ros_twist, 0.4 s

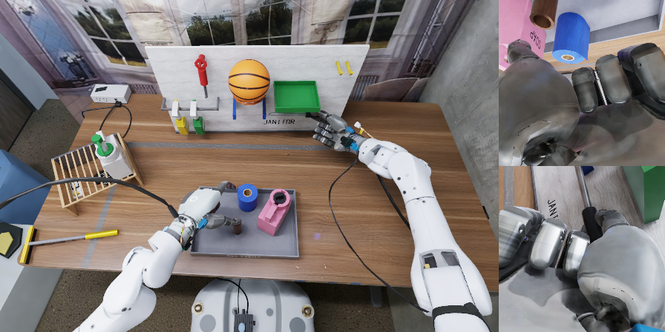R 769 -186 179, 45 87 18, -34 -1 94, 12, tips -51 -150 231, -54 -176 236, -27 -138 139, -6 -140 136, 14 -147 129. L 463 62 123, 20 -47 -86, 97 20 12, 82, tips -71 109 238, -73 208 237, -27 136 142, -7 138 139, 12 145 130. Camera 152 3 853, 52 1 -85, 2 -100 -1

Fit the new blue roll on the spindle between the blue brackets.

right_twist: {linear: {x: 0.000, y: 0.000, z: 0.000}, angular: {x: 0.00, y: 0.00, z: 0.00}}
right_gripper: {position: 0.000}
right_thumb: {thumb_x: 0.000, thumb_y: 0.000, thumb_z: 0.000}
right_index: {index_x: 0.000, index_y: 0.000, index_z: 0.000}
right_middle: {middle_x: 0.000, middle_y: 0.000, middle_z: 0.000}
right_ring: {ring_x: 0.000, ring_y: 0.000, ring_z: 0.000}
right_little: {little_x: 0.000, little_y: 0.000, little_z: 0.000}
left_twist: {linear: {x: 0.113, y: -0.026, z: -0.071}, angular: {x: -0.07, y: 0.29, z: 0.06}}
left_gripper: {position: 0.087}
left_thumb: {thumb_x: -0.001, thumb_y: -0.002, thumb_z: -0.001}
left_index: {index_x: -0.001, index_y: 0.003, index_z: -0.001}
left_middle: {middle_x: 0.000, middle_y: 0.000, middle_z: 0.000}
left_ring: {ring_x: 0.000, ring_y: 0.000, ring_z: 0.000}
left_little: {little_x: 0.000, little_y: 0.000, little_z: 0.000}
